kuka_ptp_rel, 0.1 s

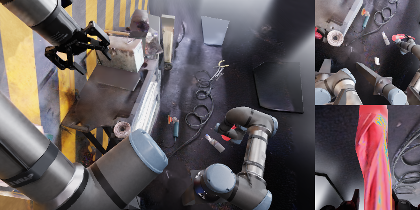R joints -122 -186 -70 24 93 -192, 579 -750 471, 54 -27 -80, 36 93 -7, 45. L joints -51 -72 -48 -157 71 28, 241 163 1530, 11 -33 -94, 19 -92 34, 87. Camera -126 5 1850, 57 -2 -82, -6 -100 -2

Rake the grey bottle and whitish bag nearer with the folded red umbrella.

R: PTP_REL {A1 -0.06, A2 0.01, A3 -0.07, A4 0.05, A5 0.05, A6 -0.03}
R: GRIP(6.3)
